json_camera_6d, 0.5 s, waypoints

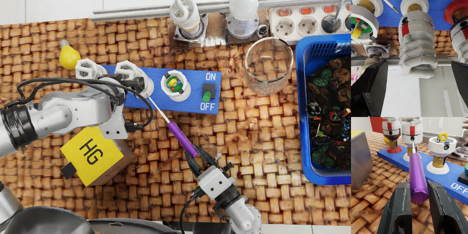R 36 74 774, -59 -74 33, 77 -63 -4, 18. L -105 -71 742, 16 -32 93, -98 1 17, 68. Camera 853, -18 -15 -97
{"right": {"position": [0.036, 0.074, 0.774], "rotation": [-0.241, -0.234, -0.942, 0.772, -0.634, -0.040], "gripper": 0.018}, "left": {"position": [-0.105, -0.071, 0.742], "rotation": [0.067, 0.948, 0.311, -0.985, 0.012, 0.174], "gripper": 0.068}}

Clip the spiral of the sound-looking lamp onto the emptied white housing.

{"right": {"position": [0.032, 0.071, 0.772], "rotation": [-0.239, -0.236, -0.942, 0.770, -0.637, -0.036], "gripper": 0.003}, "left": {"position": [-0.104, -0.077, 0.758], "rotation": [0.075, 0.948, 0.310, -0.985, 0.021, 0.172], "gripper": 0.069}}
